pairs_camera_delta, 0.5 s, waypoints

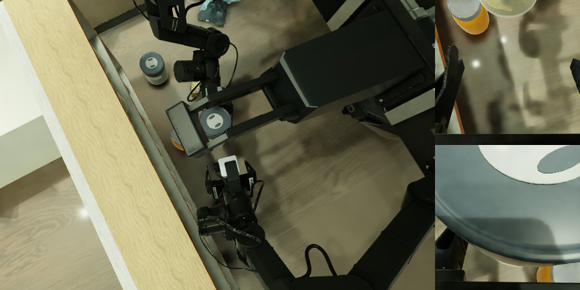R -9 -46 818, 8 98 20, -99 9 -5, 86. L 27 66 762, -16 -52 84, 97 -23 4, 101. Camera 1055, 0 -18 -98

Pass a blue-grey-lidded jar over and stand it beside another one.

R: position x=-98 y=-6 z=-107 rotation rx=-2.3 ry=+1.4 rz=+24.7 grip=-21 | L: position x=+38 y=+18 z=+8 rotation rx=+10.6 ry=-9.2 rz=-14.2 grip=+1
